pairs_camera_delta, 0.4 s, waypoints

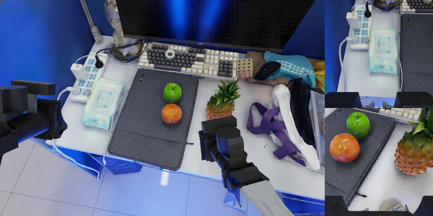R 159 128 712, -14 -33 93, 98 -19 8, 41. L -295 57 611, 12 -20 97, 99 12 -10, 14. Camera 763, -2 -48 -88

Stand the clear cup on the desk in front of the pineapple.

R: position x=+6 y=-5 z=-83 rotation rx=+1.8 ry=-0.5 rz=+0.2 grip=-1 | L: rotation rx=+0.1 ry=+0.0 rz=+0.0 grip=-1
